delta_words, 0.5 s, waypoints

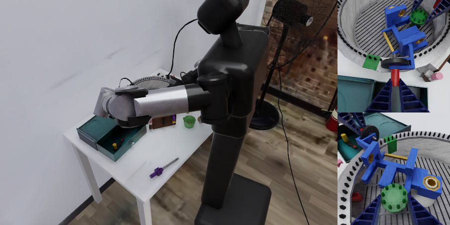R -35 941 1072, -84 49 -23, -26 0 97, 44. L -173 916 959, 33 71 62, 88 1 -47, 13. Camera 1044, 0 70 72, 100 -1 0

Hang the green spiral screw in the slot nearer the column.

R left 3 near 2 tipnear 2 close 44 L right 0 tipaway 0 close 13
